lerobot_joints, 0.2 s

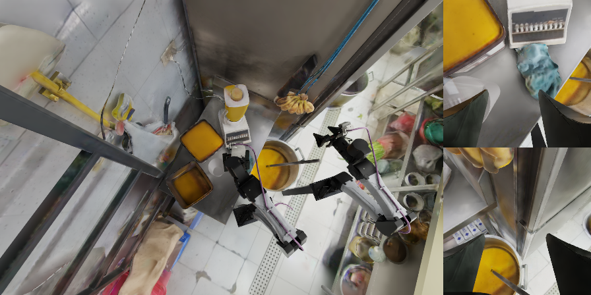R joints 7 34 29 -10 1 0, 273 -194 213, 96 12 -25, 12 -99 0, 83. L joints 19 56 56 -42 21 20, 272 274 216, 77 -11 -63, -16 -99 -2, 67. Camera 98 386 1156, 25 -7 -96, -30 -95 -1
{"right_j1.pos": 7.5, "right_j2.pos": 33.5, "right_j3.pos": 28.8, "right_j4.pos": -9.9, "right_j5.pos": 0.6, "right_j6.pos": 0.3, "right_grip.pos": 96, "left_j1.pos": 19.4, "left_j2.pos": 56.2, "left_j3.pos": 55.9, "left_j4.pos": -42.3, "left_j5.pos": 21.1, "left_j6.pos": 20.1, "left_grip.pos": 77}

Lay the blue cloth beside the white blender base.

{"right_j1.pos": 7.5, "right_j2.pos": 33.5, "right_j3.pos": 28.8, "right_j4.pos": -9.9, "right_j5.pos": 0.6, "right_j6.pos": 0.3, "right_grip.pos": 97, "left_j1.pos": 4.4, "left_j2.pos": 60.4, "left_j3.pos": 57.1, "left_j4.pos": -40.6, "left_j5.pos": -1.8, "left_j6.pos": -1.9, "left_grip.pos": 99}
